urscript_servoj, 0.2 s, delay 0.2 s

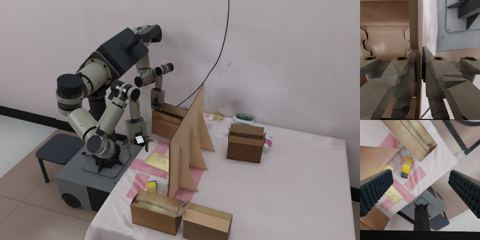R joints -148 -61 47 105 88 -132 -65, 329 -438 382, -1 -1 -100, -69 -72 2, 76. L joints 33 103 105 111 1 -127 -101, 139 183 165, -7 -12 -99, -99 10 6, 2. Camera 886 -1413 1325, -28 78 -56, 94 34 0
servoj([-2.5781, -1.0731, 0.8152, 1.8367, 1.5392, -2.3120, -1.1359]) # right
rq_move(0) # right
servoj([0.5751, 1.7923, 1.8343, 1.9343, 0.0259, -2.2156, -1.7676]) # left
rq_move(247) # left

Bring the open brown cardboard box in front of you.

servoj([0.3154, 1.6605, 1.9736, 1.7047, -0.2448, -2.1603, -1.3678]) # left
rq_move(255) # left
